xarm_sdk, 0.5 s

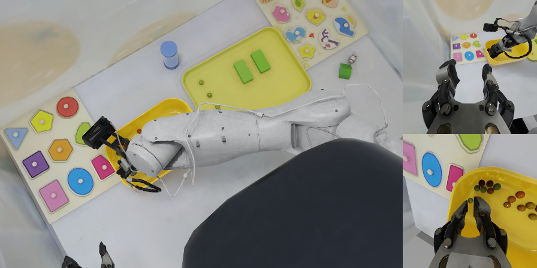R 389 116 20, 20 37 -91, 34 -89 -28, 13. L 245 260 185, 92 -17 -34, -18 -98 0, 54. Camera 191 24 1025, 16 -10 -98, -55 -84 0
right.set_servo_cartesian([389.3, 116.2, 19.7, -162.6, -18.0, 15.5])
right.set_gripper_position(88)
left.set_servo_cartesian([245.0, 259.8, 185.1, -180.0, -70.1, -10.5])
left.set_gripper_position(382)

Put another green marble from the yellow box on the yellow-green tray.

right.set_servo_cartesian([388.9, 116.4, 17.8, -162.7, -18.0, 15.5])
right.set_gripper_position(25)
left.set_servo_cartesian([245.1, 259.8, 185.2, -180.1, -70.1, -10.5])
left.set_gripper_position(386)
